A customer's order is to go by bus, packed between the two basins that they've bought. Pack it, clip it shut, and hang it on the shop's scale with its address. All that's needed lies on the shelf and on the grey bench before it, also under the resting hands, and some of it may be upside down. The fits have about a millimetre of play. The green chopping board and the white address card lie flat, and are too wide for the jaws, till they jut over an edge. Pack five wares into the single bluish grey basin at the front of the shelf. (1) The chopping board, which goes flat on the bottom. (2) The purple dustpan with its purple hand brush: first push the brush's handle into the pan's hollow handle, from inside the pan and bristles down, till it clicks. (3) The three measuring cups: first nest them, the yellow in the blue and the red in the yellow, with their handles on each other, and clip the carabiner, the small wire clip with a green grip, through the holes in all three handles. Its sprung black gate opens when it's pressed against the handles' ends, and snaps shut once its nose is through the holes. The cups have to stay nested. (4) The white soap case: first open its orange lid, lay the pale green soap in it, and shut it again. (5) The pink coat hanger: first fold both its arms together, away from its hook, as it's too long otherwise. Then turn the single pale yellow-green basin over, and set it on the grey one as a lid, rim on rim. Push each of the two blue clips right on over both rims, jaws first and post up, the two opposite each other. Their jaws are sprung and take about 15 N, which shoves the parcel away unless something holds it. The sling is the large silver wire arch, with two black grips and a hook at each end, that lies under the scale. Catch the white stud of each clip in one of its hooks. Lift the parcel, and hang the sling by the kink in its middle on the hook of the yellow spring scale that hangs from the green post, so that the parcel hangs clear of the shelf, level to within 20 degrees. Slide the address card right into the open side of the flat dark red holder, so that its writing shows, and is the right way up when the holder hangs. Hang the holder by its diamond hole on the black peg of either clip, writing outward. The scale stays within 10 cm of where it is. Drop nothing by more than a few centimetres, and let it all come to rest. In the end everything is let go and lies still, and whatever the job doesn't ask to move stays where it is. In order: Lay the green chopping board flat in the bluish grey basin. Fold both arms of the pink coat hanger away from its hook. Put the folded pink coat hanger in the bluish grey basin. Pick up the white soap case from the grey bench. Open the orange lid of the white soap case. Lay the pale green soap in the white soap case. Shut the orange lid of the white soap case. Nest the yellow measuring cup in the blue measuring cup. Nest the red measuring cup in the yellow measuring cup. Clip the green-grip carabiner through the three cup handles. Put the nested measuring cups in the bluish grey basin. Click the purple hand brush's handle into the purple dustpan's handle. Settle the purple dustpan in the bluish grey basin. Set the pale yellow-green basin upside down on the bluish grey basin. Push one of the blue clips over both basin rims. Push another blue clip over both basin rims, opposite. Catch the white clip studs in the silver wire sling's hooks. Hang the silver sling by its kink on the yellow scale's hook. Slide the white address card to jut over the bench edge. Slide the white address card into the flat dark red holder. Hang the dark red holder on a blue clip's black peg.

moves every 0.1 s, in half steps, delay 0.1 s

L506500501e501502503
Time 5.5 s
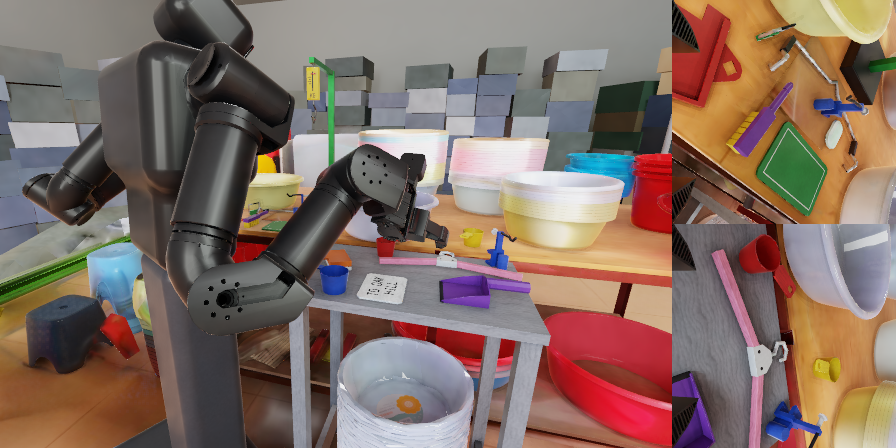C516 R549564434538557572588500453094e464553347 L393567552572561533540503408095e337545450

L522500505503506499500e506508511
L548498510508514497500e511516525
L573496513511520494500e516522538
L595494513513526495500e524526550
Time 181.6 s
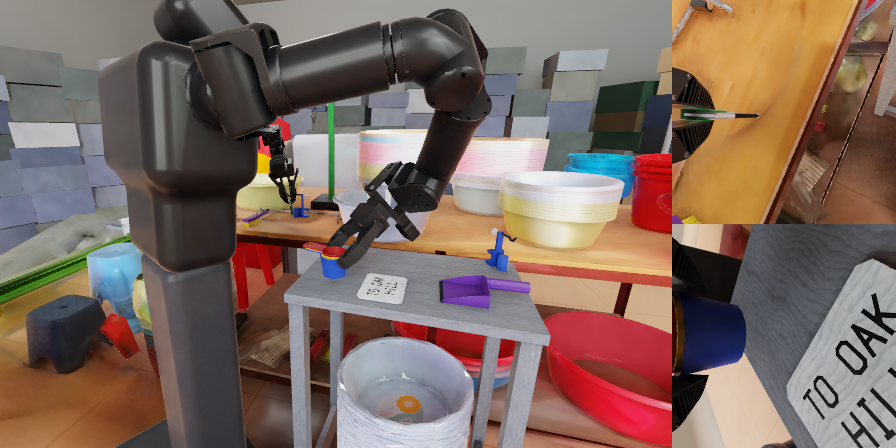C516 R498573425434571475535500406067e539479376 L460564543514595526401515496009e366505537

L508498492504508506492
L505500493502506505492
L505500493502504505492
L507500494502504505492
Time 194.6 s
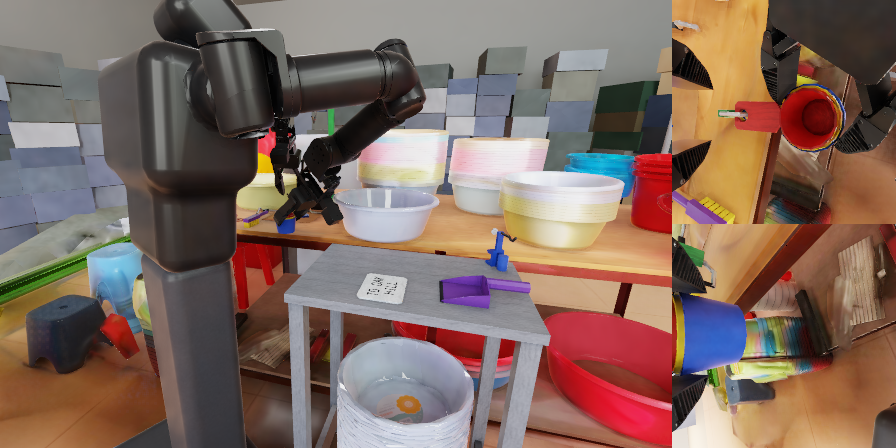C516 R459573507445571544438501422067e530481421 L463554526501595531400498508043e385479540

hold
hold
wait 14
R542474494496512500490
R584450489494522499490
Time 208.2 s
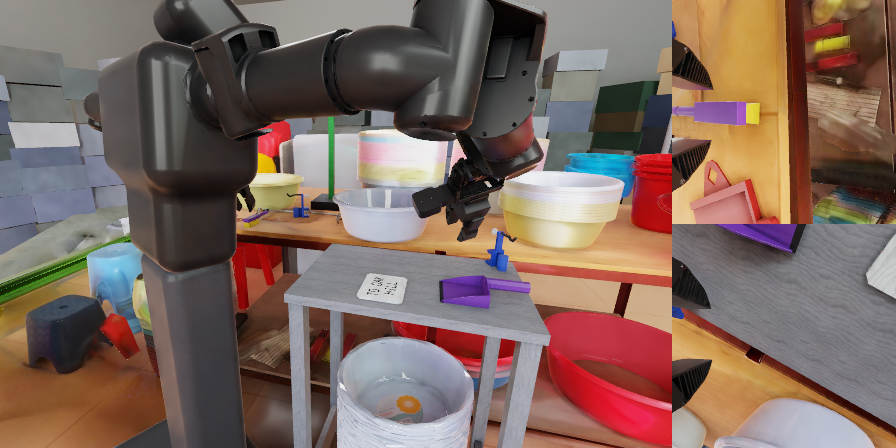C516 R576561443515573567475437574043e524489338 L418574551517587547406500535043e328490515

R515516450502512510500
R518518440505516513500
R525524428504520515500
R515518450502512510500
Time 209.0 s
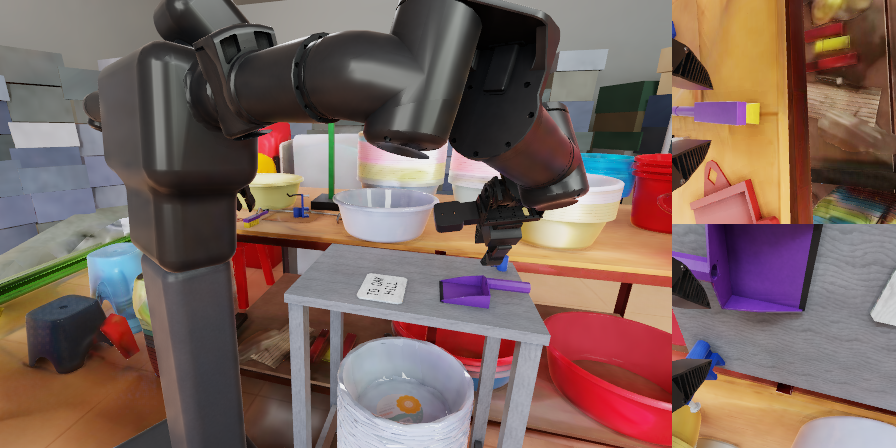C516 R583567421517571568502430572043e518492331 L418574551517587547406500535043e328490515

R513520460503512508500
R511522461500512509500
R511522465499510508500
R509518474502508505500
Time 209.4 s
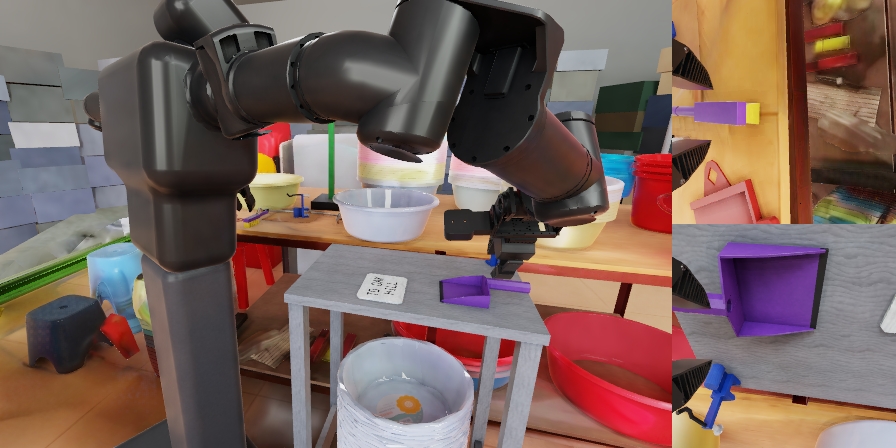C516 R586570414518571568511429570043e517492330 L418574551517587547406500535043e328490515

R506516476502506505500
R503514479500506504500
R505512485499506502500
R504510486499504502500
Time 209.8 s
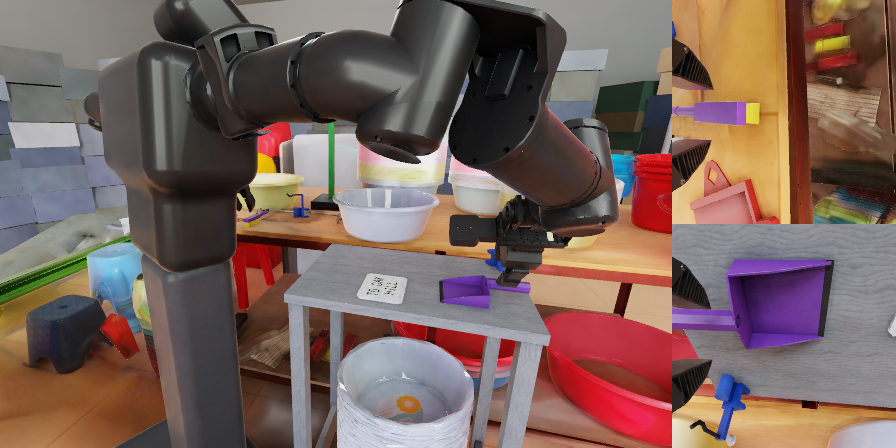C516 R587572411519570569515429569043e517492330 L418574551517587547406500535043e328490515

R502510486500504504500
R504510486
R502510486499504502500
R500506489
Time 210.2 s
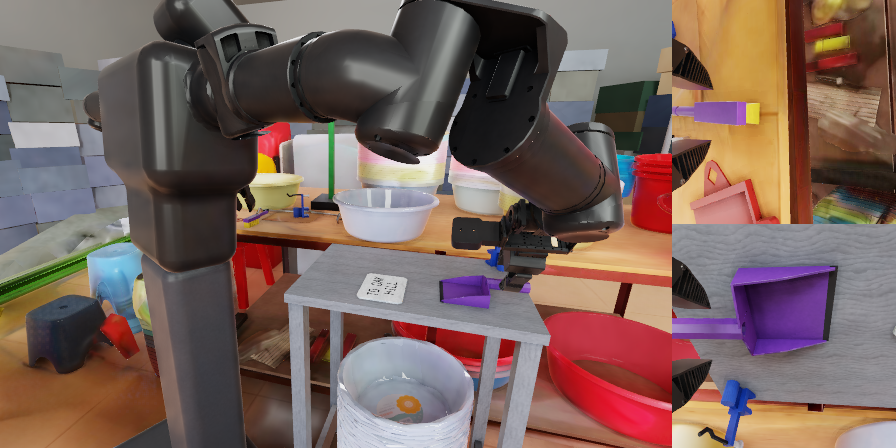C516 R588573409520570569518429568043e517493330 L418574551517587547406500535043e328490515

R499506493
R499506497
R499504497
R499504497
R499504497
R499504497
R499504497
R499504497
R499504497
hold
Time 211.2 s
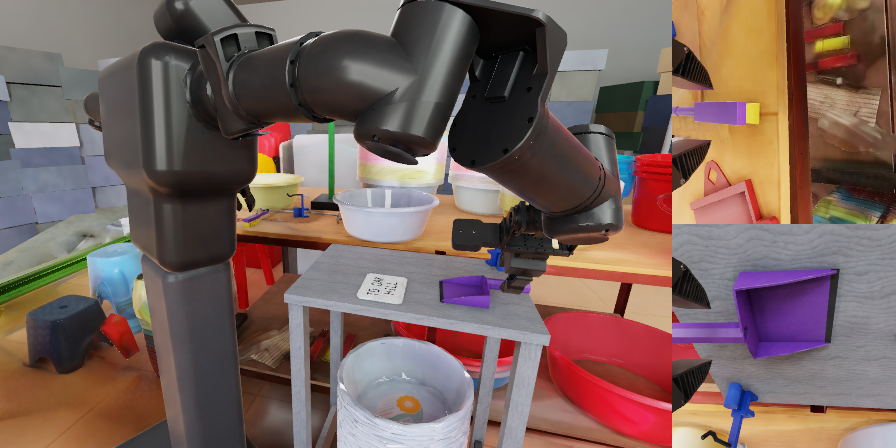C516 R588574408520570568519429568043e517493330 L418574551517587547406500535043e328491516

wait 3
R501508507 L504510506
R504516515 L506520511
R505520519 L506528511
R505522518 L504530511
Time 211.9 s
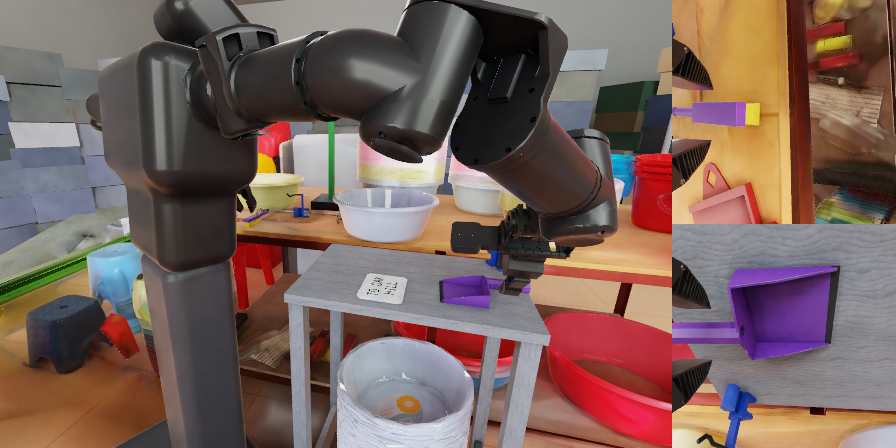C516 R589576411520570568519429568043e519492332 L419577553518586547406500535043e329491517

R503516512 L503522508
R503516512 L504522511
R504518515 L506524511
R502512510 L501518507
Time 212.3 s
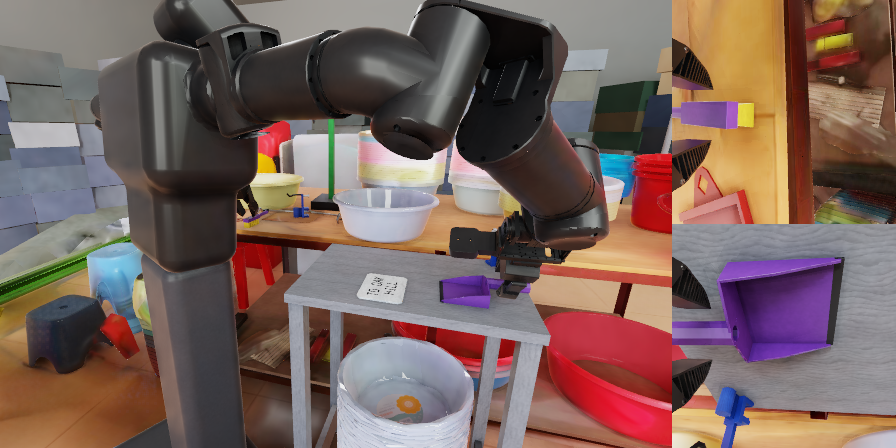C516 R590580415520570568519429568042e522492335 L420581555518586547406500535043e331492519

R503512508 L501518507
R506514511 L505520509
R503514512 L503520508
R503508503499500502460 L501512503500500500460
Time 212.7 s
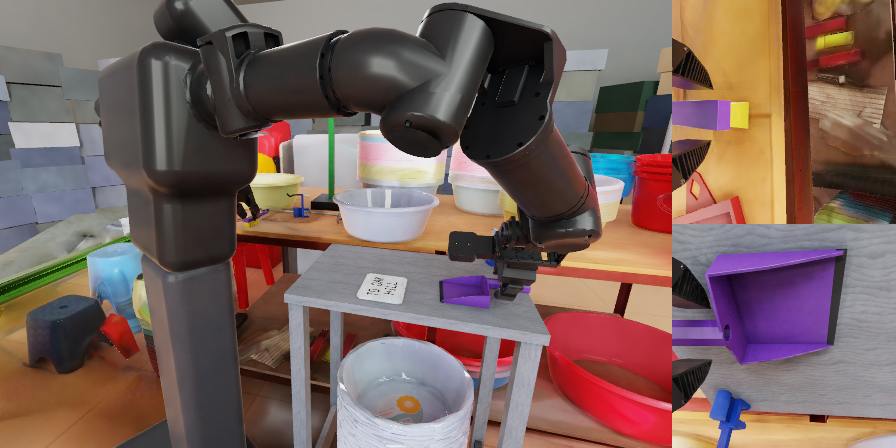C516 R590582417520570568519429568042e524492338 L420584557518586547406500535043e333493521

R501502498499500502460 L500506500500500500460
R501500498500500500470 L501502498498500499466
R500500500500500500480 L501502498498500499477
R500500500500500500479 L501502498500500500477
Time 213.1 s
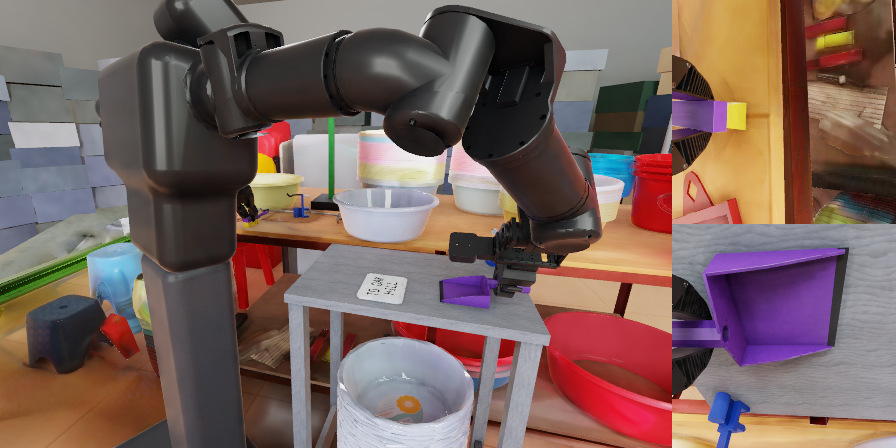C516 R590583417519571568519429568022e524492338 L421585557518586547406500535024e333493521

R500500500500500500479 L500502500500500500477
R500488500 L500490500
R501476498 L501478498
R502466501 L502470501
R504470506 L504476502
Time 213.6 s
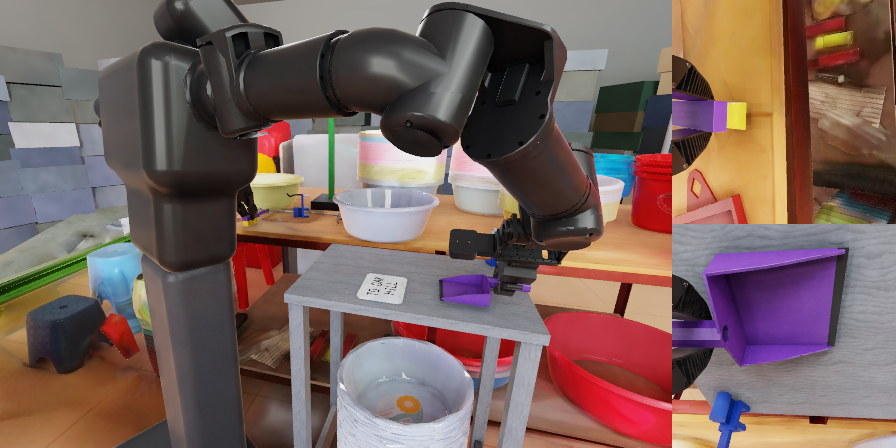C516 R590580416519571567520430568022e523492337 L420582557517587547406500535024e332492520

R502472505 L503476503
R503468503 L502472501
R503464503 L503466503
R502470505 L503474503
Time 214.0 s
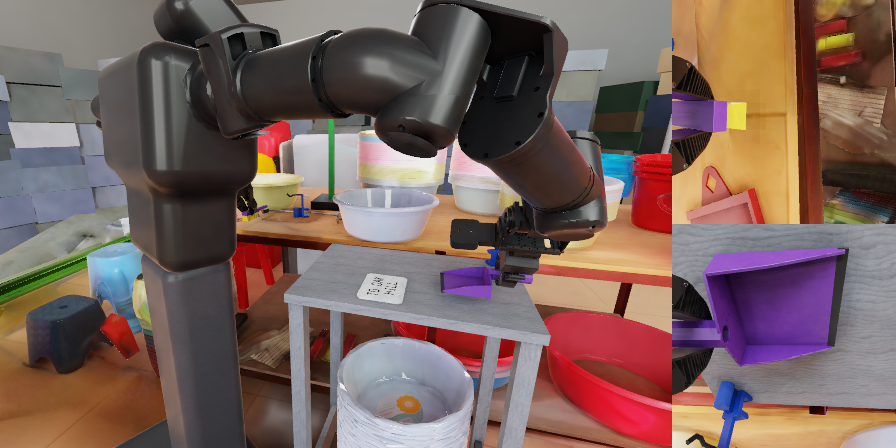C516 R590575416519571567520430569022e521491335 L420577557517587547406500535024e331491519

R502482505 L503488503
R502490505 L502496501
R503494503
R503494503
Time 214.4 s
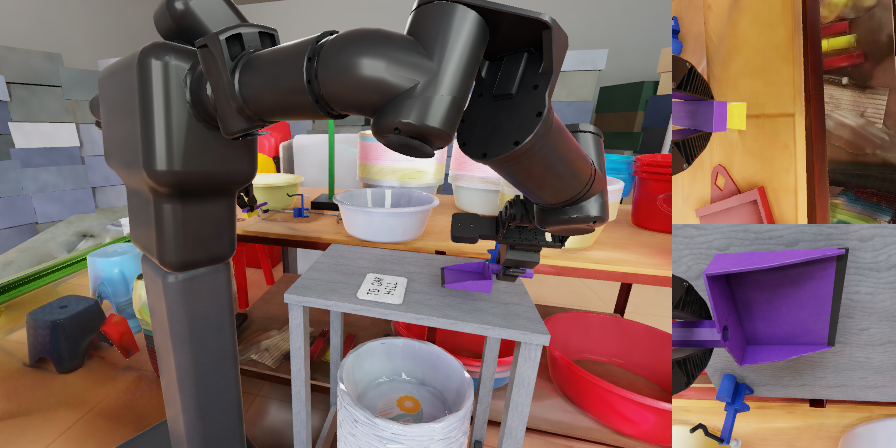C516 R590573417519571568519429568022e521492334 L420575557518586547406500535024e330491518

R503494503
R501494503
R501494503
R501494503
R501496503
R502496501
R502496501
R501496503
R502496501
R502496501
R502496501
R502496501
R502496501
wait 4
L513492490498506499490e503500503
L546468461495520496490e506498507
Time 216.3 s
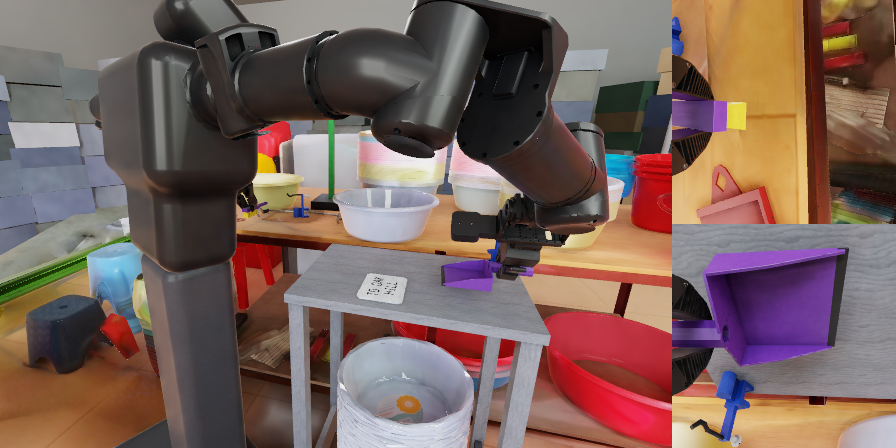C516 R590573417519571568519429568022e521492334 L421574556518587546407500536024e331491519

L581434424495540491490e512496512
L597406390496558489490e515494515
L588392366498570490490e519490517
L564392355503576493490e519488517
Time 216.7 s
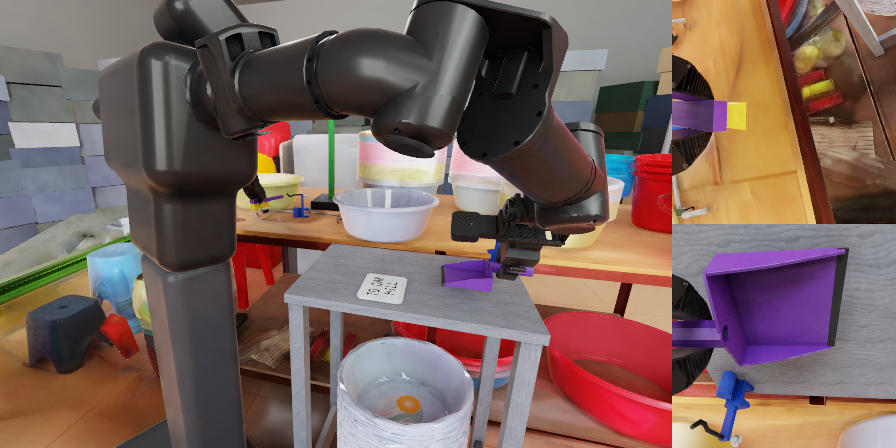C516 R590573417519571568519429568022e521492334 L437558534538587530428508569024e333490521

L532404359510576498490e519486517
L504426377513568499490e516486514
L490448408513552501490e511488509
L488472449510532502490e508492506
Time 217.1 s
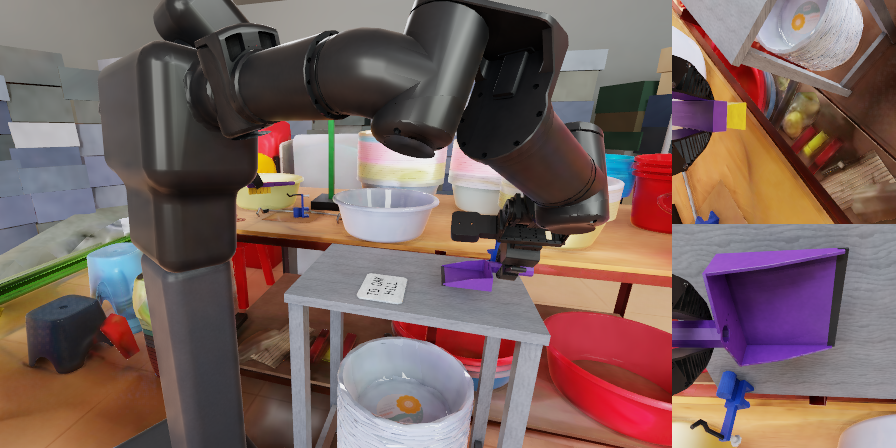C516 R590573417519571568519429568022e521492334 L439543508549586514468502595024e336487524

L496488483506514501490e505496504
L500498496
hold
hold
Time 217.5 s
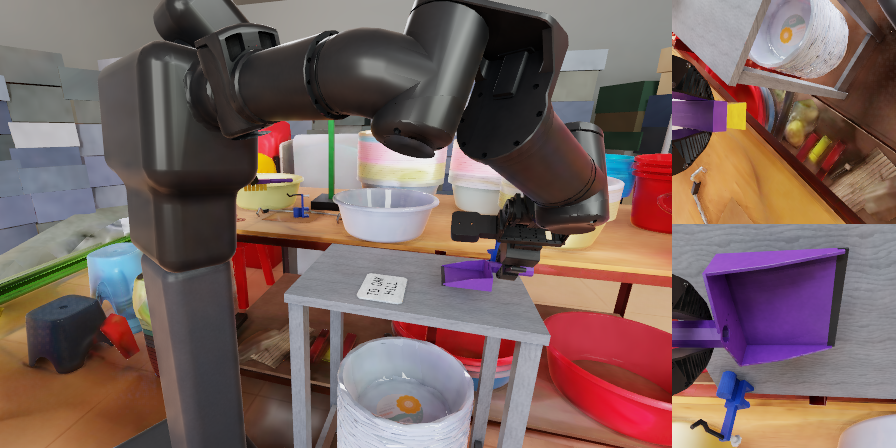C516 R590573417519571568519429568022e521492334 L439541506549586514474499596024e337487524

hold
R481496524500496500490
R462490547500492500490
R449484561502488501490
R469490536502494501490
R469492535502494501490
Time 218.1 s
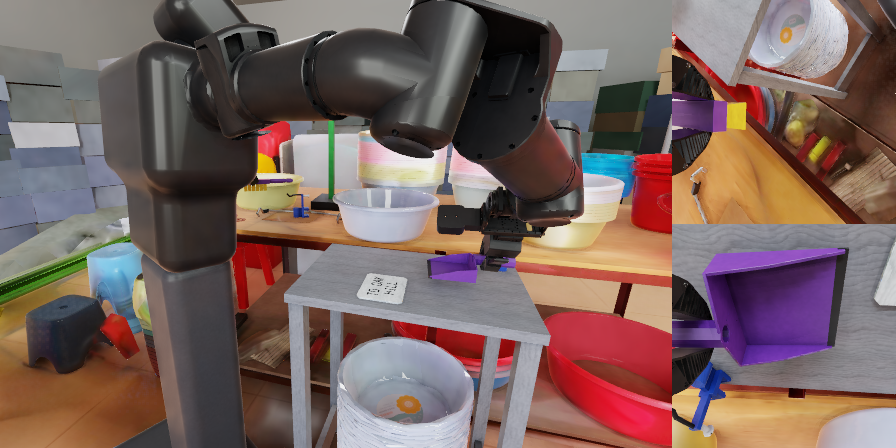C516 R583571425515571569516429569022e520491333 L439541506549586514474499596024e337487524

R458490545500492500490
R448484558502490501490
R469488536502494501490
R468490534500494500490
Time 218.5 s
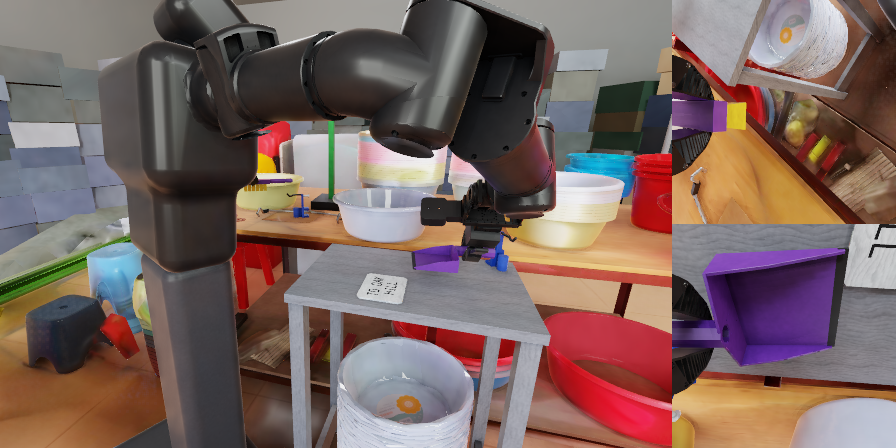C516 R575569433512570570513429569022e520491334 L439541506549586514474499596024e337487524

R457488547500492500490
R446484557501490503490
R468490534501494503490
R466488533500494500490
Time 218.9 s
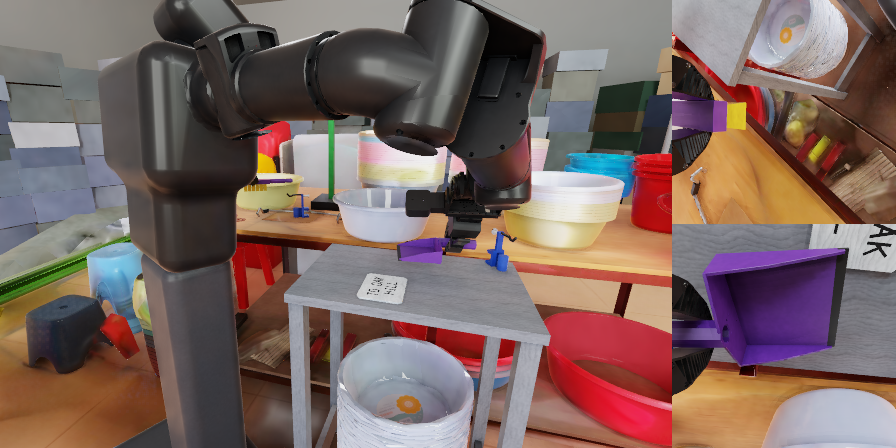C516 R568566442508571570511429570022e521491335 L439541506549586514474499596024e337487524

R456486544500492500490
R445482556502488501490
R466490533500494500490
R464490532500494500490
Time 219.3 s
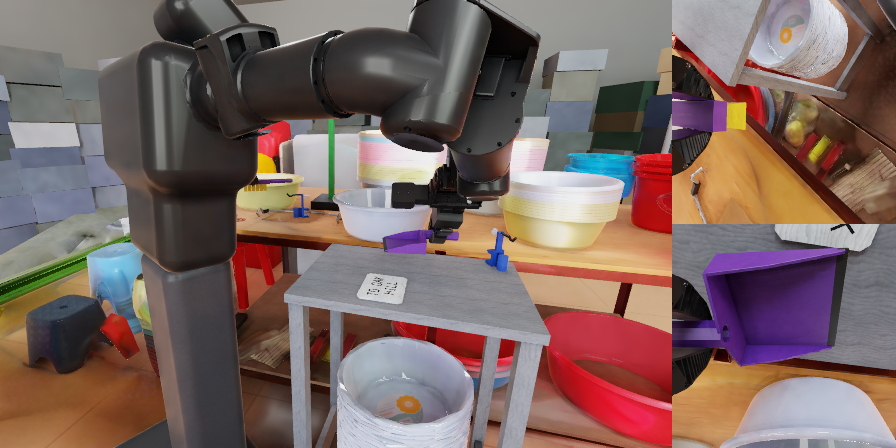C516 R560564450504571571507429570022e523490337 L439541506549586514474499596024e337487524

R455486543500492500490
R444482554500490500490
R466488533
R465488530502494501490
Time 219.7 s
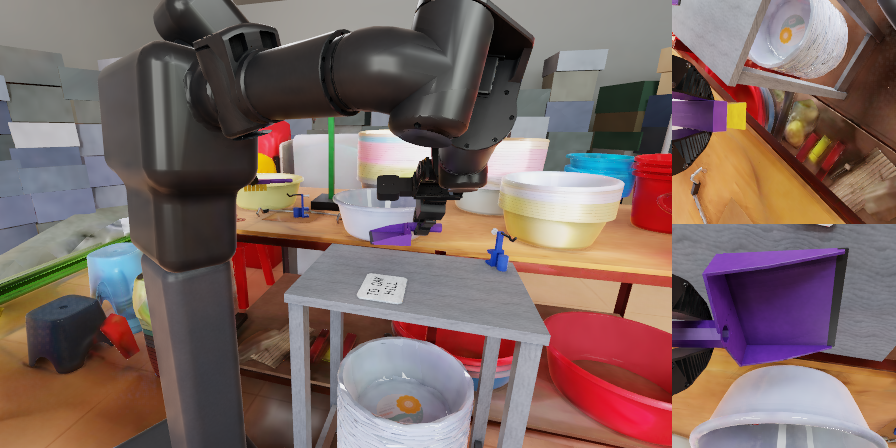C516 R552561458501571571504429571022e525489340 L439541506549586514474499597024e337487524

R456486540500494500490
R442482551500490500490
R464488532500492500490
R463490530500494500490
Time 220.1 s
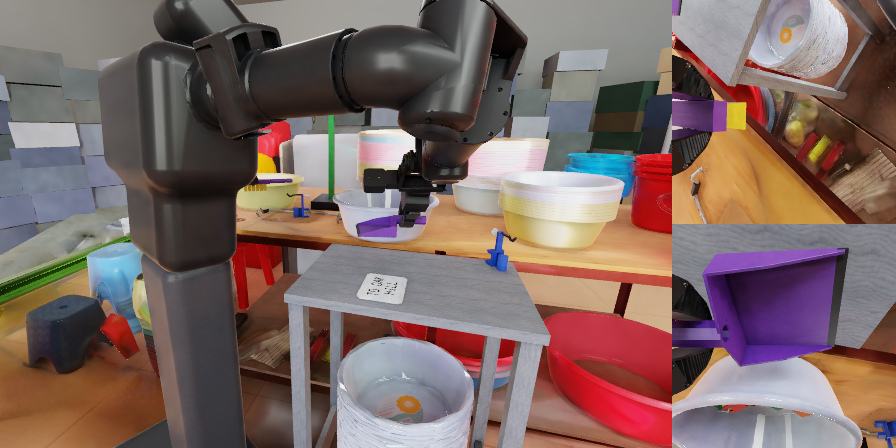C516 R544558465498571571501429571022e528488344 L439541506549586514474499597024e337487524

R454486541500494500490
R439482550500490500490
R465490530501494498490
R464490528501494498490
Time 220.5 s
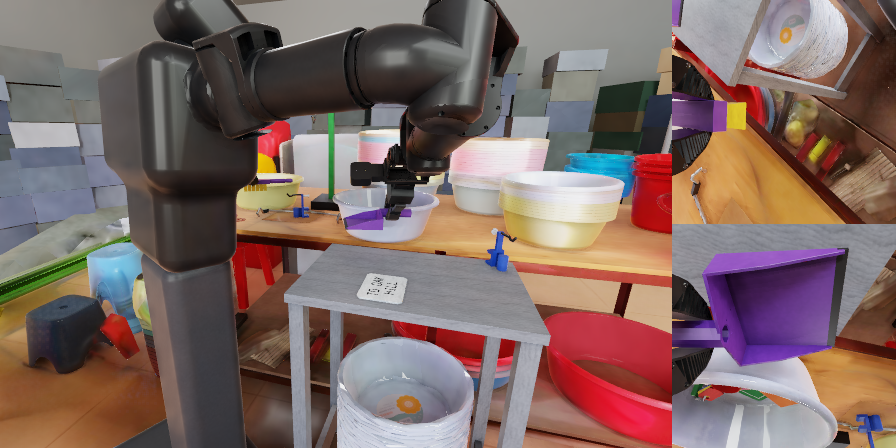C516 R535556473495571571498429571022e531486349 L439541506549586514474499597024e337487524

R454486539500492500490
R440482548500490500490
R466490529
R461490529500494500490
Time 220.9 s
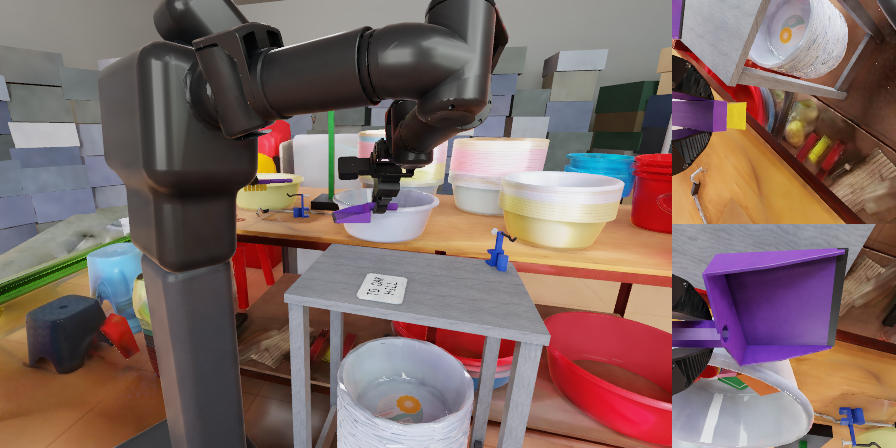C516 R527553480493571570494429570022e534484356 L439541506549586514474499597024e337487524

R454488541500492500490
R441486549500490500490
R466494529
R463496530500494500490
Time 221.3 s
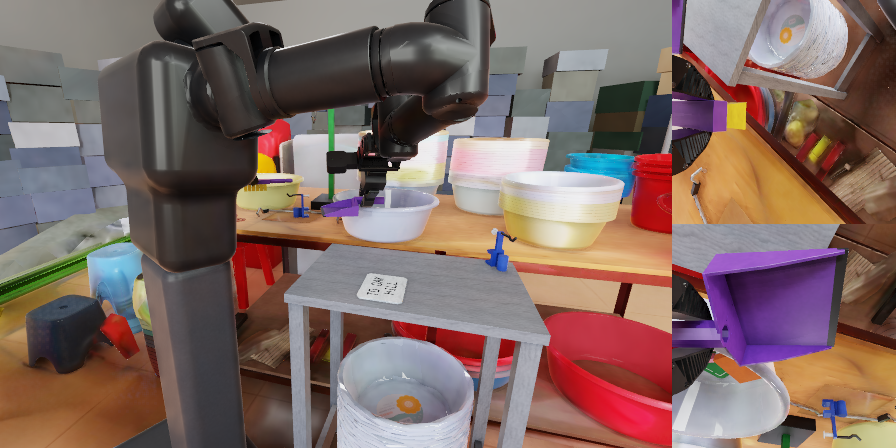C516 R519551488490571570491429570022e537481364 L439541506549586514474499597024e337487524

R453496543500494500490
R442492551503492499490e512478567
R464496528e506484542
R468500528498496499490
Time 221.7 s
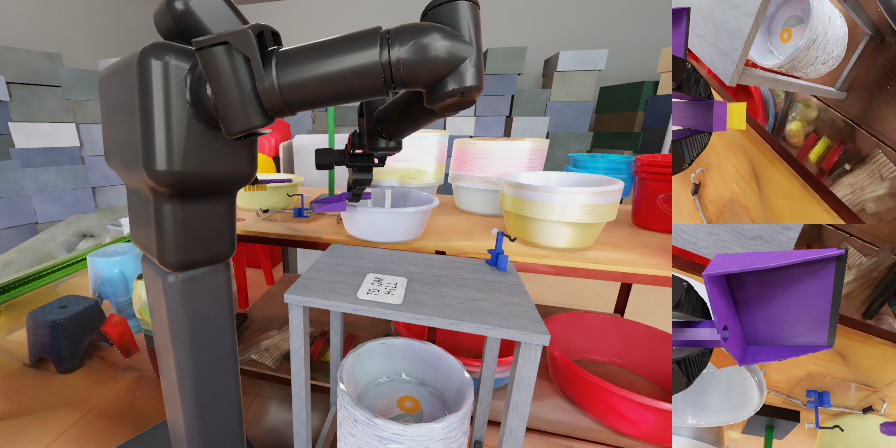C516 R510549496487570570488429569022e539479375 L439541506549586514474499597024e337487524

R457502542498496499490
R444498552501492498490
R467500531
R469500530500496500490
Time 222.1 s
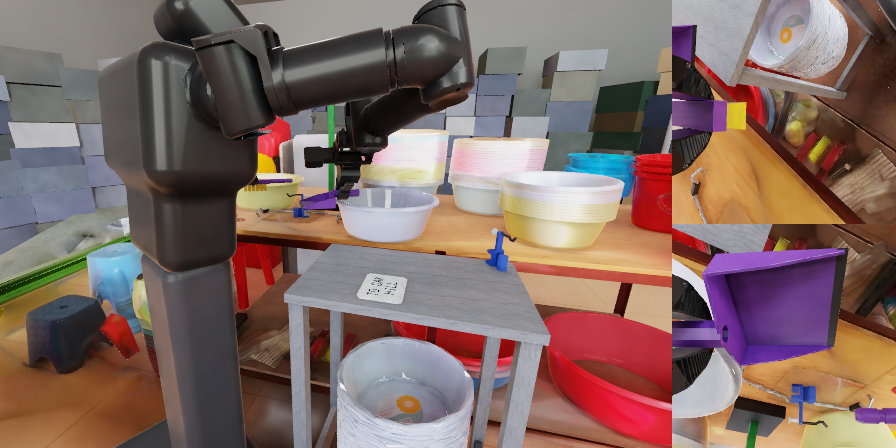C516 R502549504485571569485429569022e539477386 L439541506549586514474499597024e337487524

R457502542500496500490
R449500547
R467500531502496501490
R473500525
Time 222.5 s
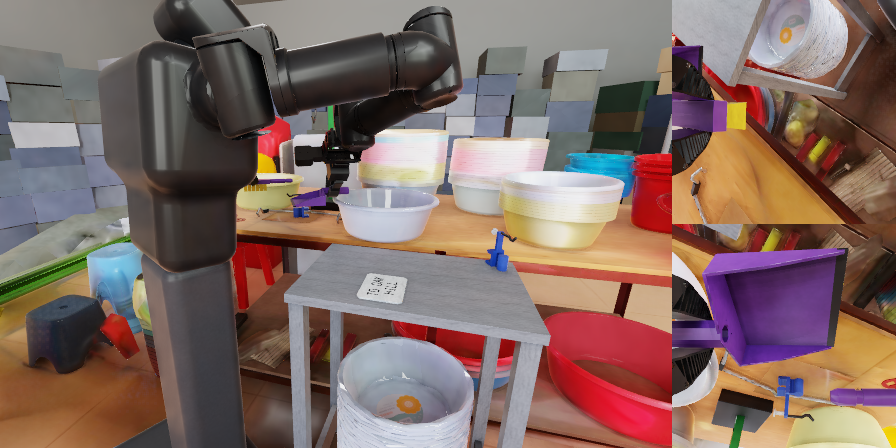C516 R494548512484570569484429568022e538477395 L439541506549586514474499597024e337487524

R474502524
R471502522500496500490
R479502519
R484502517
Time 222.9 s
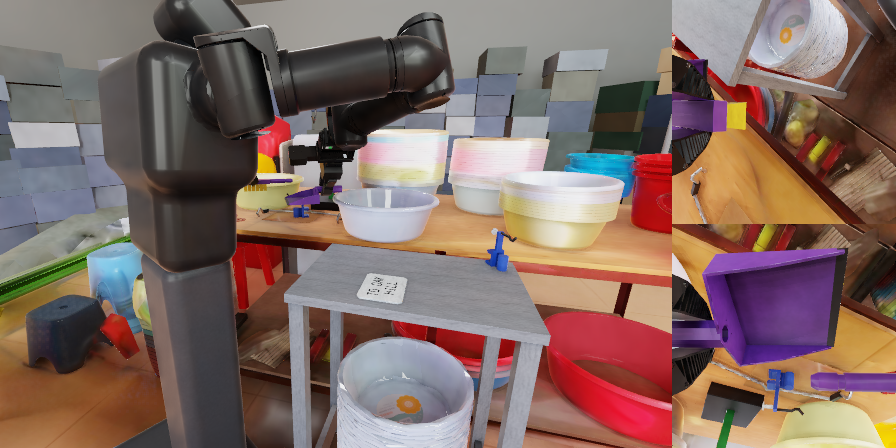C516 R490548516483570569482429568022e537477401 L439541506549586514474499597024e337487524

R486502511
R487502510
R490502509
R490502509
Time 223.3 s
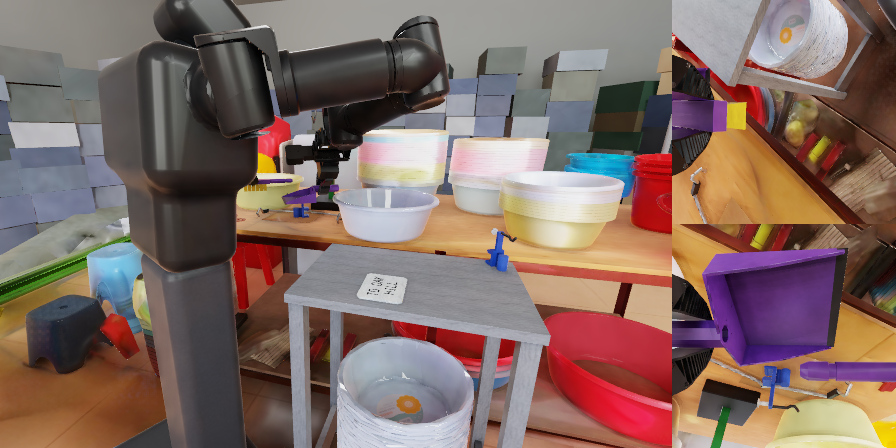C516 R488548518483570569482429568022e536477404 L439541506549586514474499597024e337487524

R490502507
R490502507500498500490
R494504504
R497504503
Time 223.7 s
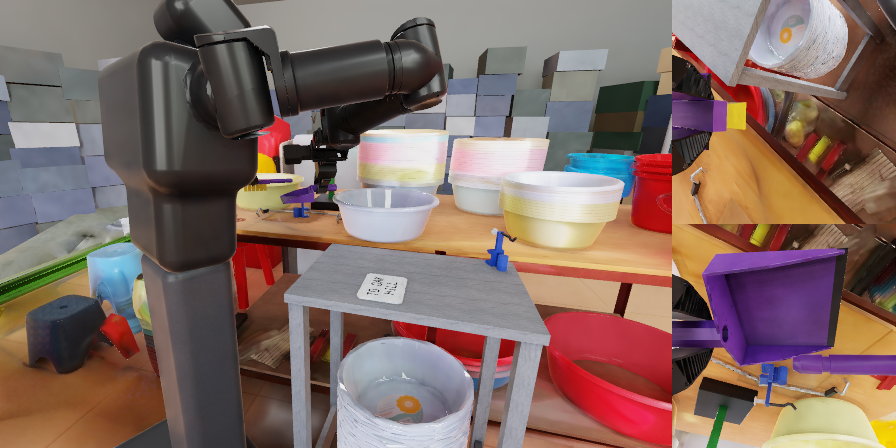C516 R486548520482570569482429568022e536477406 L439541506549586514474499597024e337487524

R497502501
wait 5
L510506502
L519514506
L521518507
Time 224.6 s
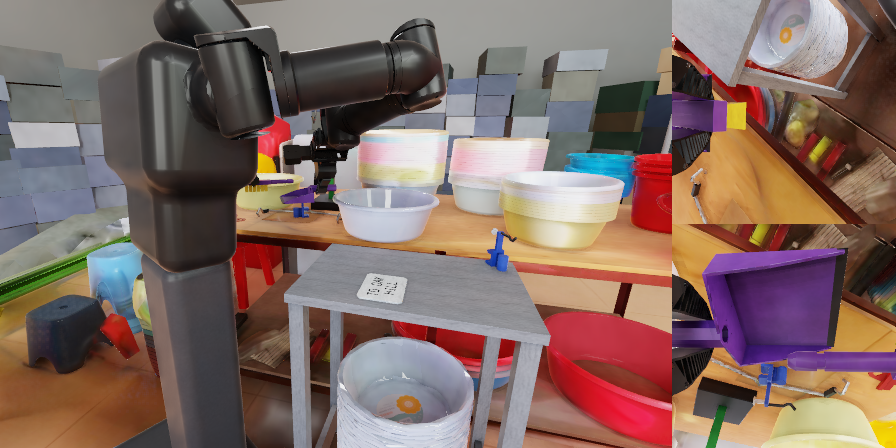C516 R486548520482570569482429568022e536477406 L441543506549586514474499597024e339487526

L520520504
L522520505
L522518505
L524514506
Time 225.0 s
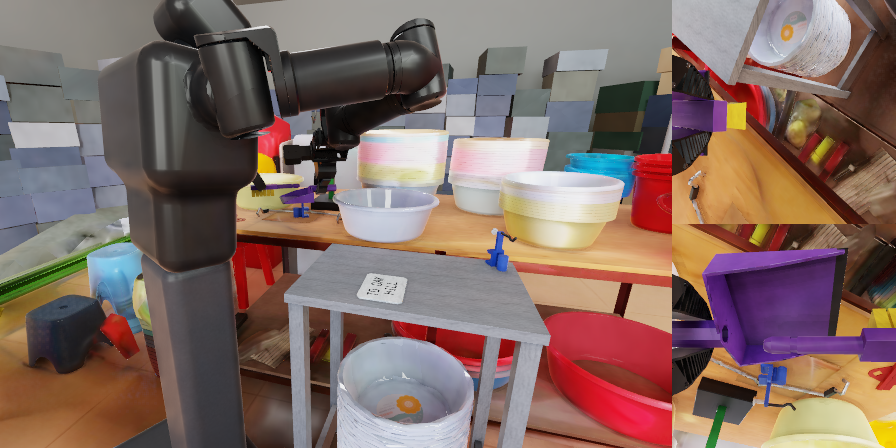C516 R486548520482570569482429568022e536477406 L445546507549586514474499597024e343488529

L525514507500500500490
L518510508
L517506505
L523502508
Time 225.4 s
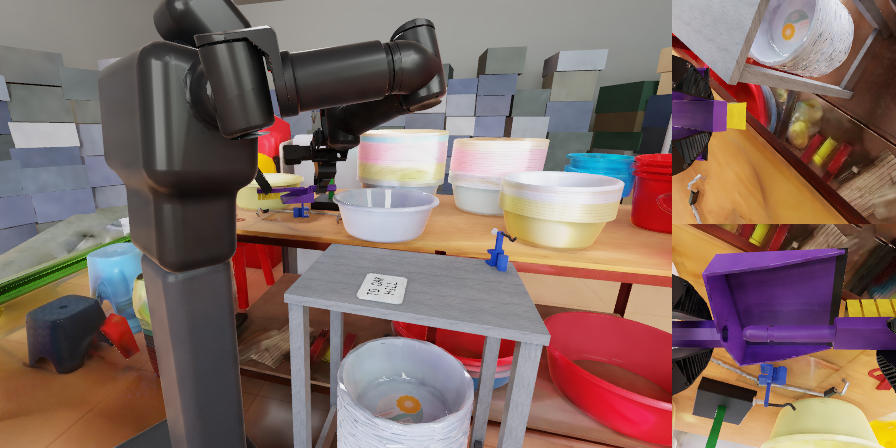C516 R486548520482570569482429568022e536477406 L449548508549586514475499597024e348488532

L523500508
L520498509
L519500506
L521500507
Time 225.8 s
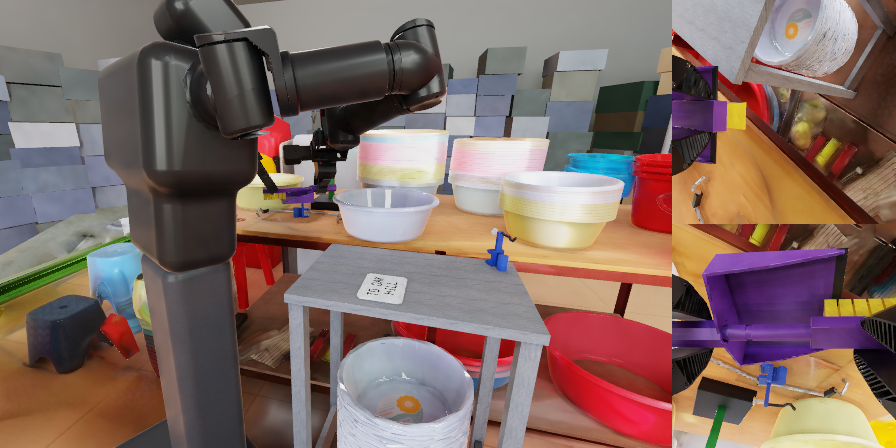C516 R486548520482570569482429568022e536477406 L454548509549586514475499597024e353489534

L525500509
L527500508
L525500507
L523500508
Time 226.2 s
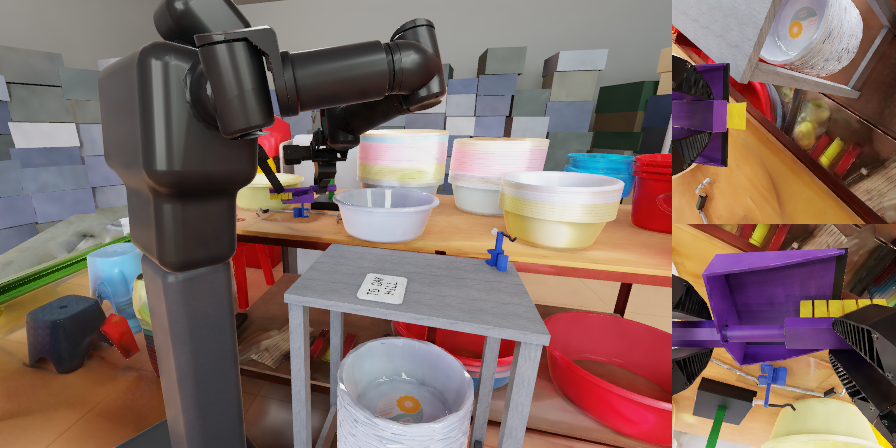C516 R486548520482570569482429568022e536477406 L459549511549586514475499597024e358489536

L523498508
L521498507
L517500505
L515500505
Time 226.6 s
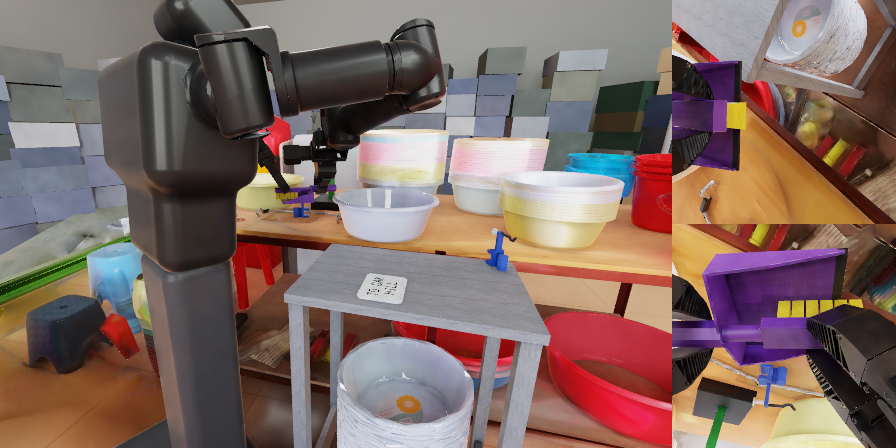C516 R486549520482570569482429568022e536477406 L463549512549586514475499597024e362489537

L515498505
L515498505
L515498506
L514498504
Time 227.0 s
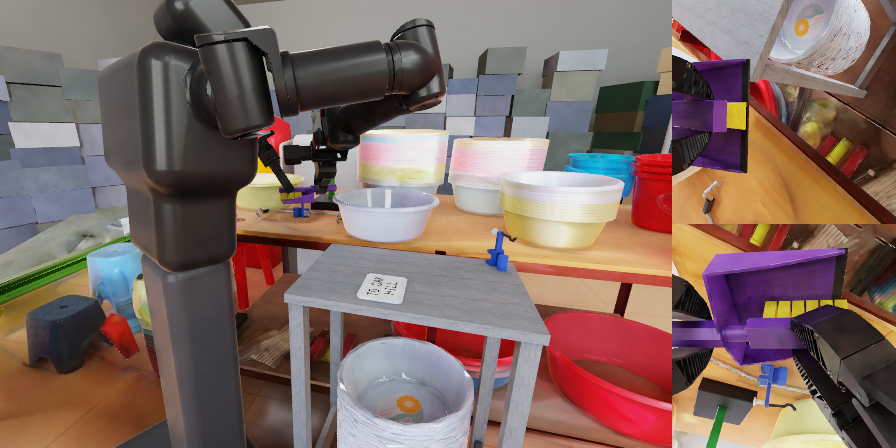C516 R486549520482570569482429568022e536477406 L465549513549586514474499597024e365489538

L509498504
L507500503
L510500502
L510498502
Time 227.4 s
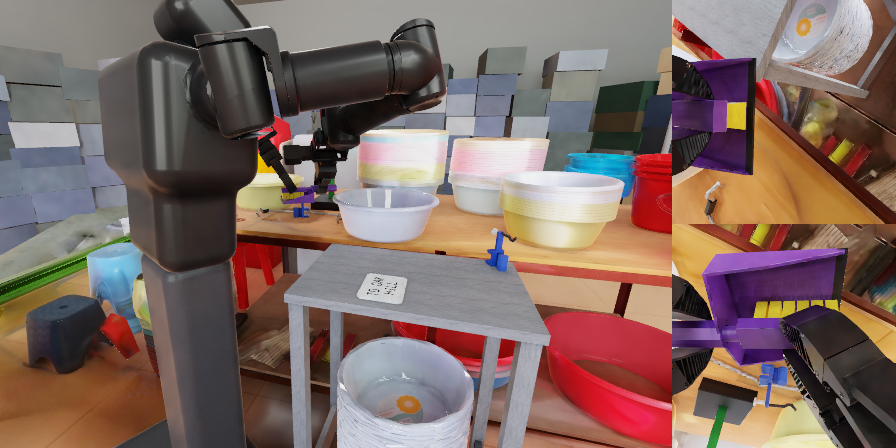C516 R486549520482570569482429568022e536477406 L467549513549586514474499597024e366489539

L509498504
L507498503
L507498503
L507498503
